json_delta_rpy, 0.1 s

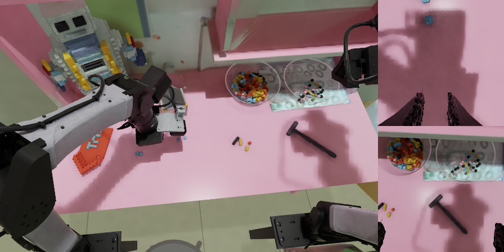R 281 -350 308, 48 1 -88, 2 -100 0, 94. L 279 97 60, 0 -10 -99, -100 -4 0, 24. Camera 2 24 704, 43 -4 -90, -9 -100 0

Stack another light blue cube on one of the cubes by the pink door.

{"left": {"position": {"x": -3.7, "y": 12.4, "z": -3.6}, "rotation": {"roll": 0.1, "pitch": 0.0, "yaw": -1.9}, "grip": 0.26}}
